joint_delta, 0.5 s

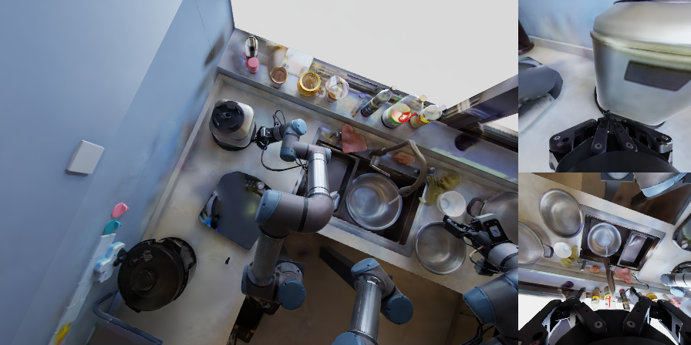R joints 44 -126 112 -96 -69 -41, 381 -278 514, 48 2 -88, 0 100 2, 87. L joints 85 -41 87 -121 -47 70, 668 464 55, -12 68 -72, 98 18 0, 0. Camera 349 385 1358, 12 2 -99, 13 -99 -1

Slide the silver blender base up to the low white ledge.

R500500500500500500501 L509490505499501509501
